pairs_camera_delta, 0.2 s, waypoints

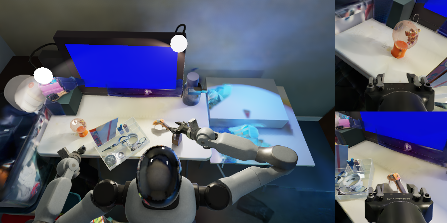R 29 86 1265, -56 -16 81, 78 -45 44, 59. L -557 235 1266, -23 -15 96, 84 -53 12, 58. Camera 1277, 0 -57 -82

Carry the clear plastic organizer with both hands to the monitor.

R: position x=-56 y=-5 z=+19 rotation rx=-1.7 ry=+1.4 rz=-2.7 grip=-16 | L: position x=+27 y=-3 z=-10 rotation rx=-4.2 ry=+0.1 rz=-4.4 grip=-15
